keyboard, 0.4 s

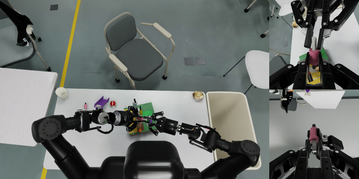R 54 989 262, -94 16 32, -31 6 -95, 21. L 27 1007 270, 71 69 16, -8 30 -95, 20. Camera 1372, 0 91 41, 100 0 0

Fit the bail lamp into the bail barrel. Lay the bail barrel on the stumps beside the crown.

R> d20 r3 s7 L> x20
